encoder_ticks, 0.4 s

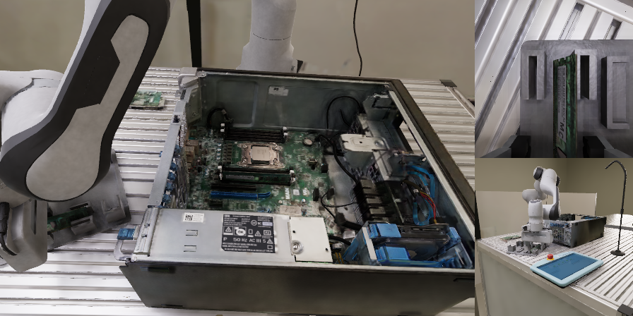R joints 11 54 -31 -96 38 138 50, 635 -188 30, 0 0 -100, -69 -73 0, 40. Camera 750 189 478, -65 -22 -73, -38 93 5
2175,2657,1701,957,2484,3623,2614,40

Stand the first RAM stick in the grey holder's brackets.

2177,2657,1702,955,2485,3625,2613,41
